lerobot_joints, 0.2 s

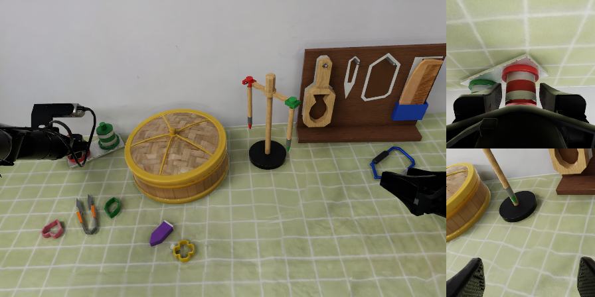R joints -16 80 -22 -66 -48 62, 329 -229 154, 78 50 -38, 38 -86 -35, 58. L joints 19 131 -89 -59 19 71, 567 406 36, 70 -6 -71, 8 100 0, 51. Camera 18 20 539, 71 4 -70, -1 -100 -7
{"right_j1.pos": -15.7, "right_j2.pos": 80.4, "right_j3.pos": -22.1, "right_j4.pos": -65.9, "right_j5.pos": -47.8, "right_j6.pos": 61.5, "right_grip.pos": 58, "left_j1.pos": 18.7, "left_j2.pos": 131.4, "left_j3.pos": -89.4, "left_j4.pos": -59.2, "left_j5.pos": 19.0, "left_j6.pos": 71.4, "left_grip.pos": 51}

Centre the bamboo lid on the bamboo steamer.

{"right_j1.pos": -15.7, "right_j2.pos": 80.4, "right_j3.pos": -22.1, "right_j4.pos": -65.9, "right_j5.pos": -47.8, "right_j6.pos": 61.5, "right_grip.pos": 58, "left_j1.pos": 19.2, "left_j2.pos": 124.1, "left_j3.pos": -87.8, "left_j4.pos": -49.3, "left_j5.pos": 22.3, "left_j6.pos": 61.0, "left_grip.pos": 43}
